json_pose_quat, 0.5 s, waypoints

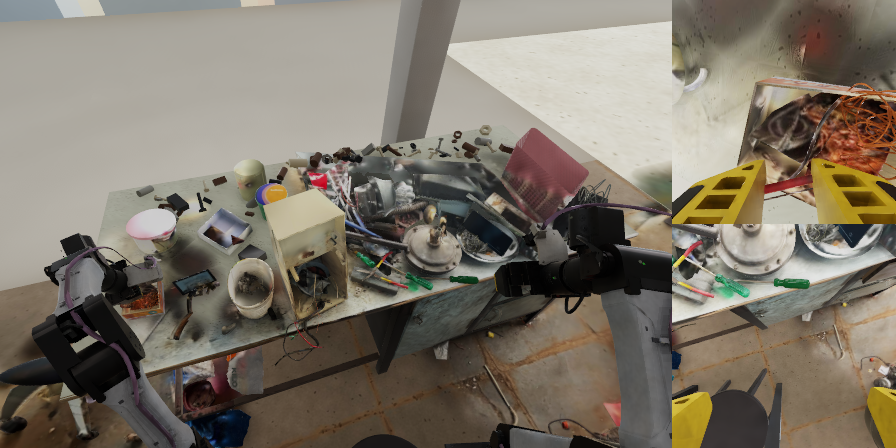R 273 -354 302, 47 -1 -88, 1 -100 1, 94. L 411 581 86, 39 2 -92, -83 -43 -36, 27. Camera -61 63 856, 67 -4 -74, -4 -100 2
{"right": {"position": [0.273, -0.354, 0.302], "rotation": [0.006, 0.970, 0.005, 0.243], "gripper": 0.094}, "left": {"position": [0.411, 0.581, 0.086], "rotation": [0.114, -0.830, 0.521, -0.164], "gripper": 0.027}}

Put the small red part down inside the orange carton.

{"left": {"position": [0.419, 0.596, 0.065], "rotation": [0.151, -0.817, 0.530, -0.167], "gripper": 0.023}}
